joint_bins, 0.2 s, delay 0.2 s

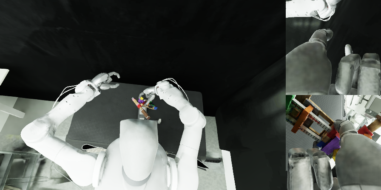R joints 109 -14 -47 57 -54 22 35, 472 2 224, -59 31 -74, -75 -56 36, 50, tips -48 -67 200, -45 -128 199, -21 -77 97, -3 -80 91, 17 -87 79. L joints 108 -69 -20 96 -51 -10 20, 517 185 435, 16 -86 -49, 97 6 22, 41, tips -47 76 197, -45 125 197, -20 80 100, 0 82 92, 19 85 84. Camera 52 -12 1242, 43 2 -90, 10 -99 2

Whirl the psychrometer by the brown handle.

122 121 139 127 168 148 92 13 128 128 128 128 128 128 128 128 128 128 128 128 128 128 128 128 128 128 128 128 128 128 112 128 128 128 128 128 128 128 128 128 128 128 128 128 128 128
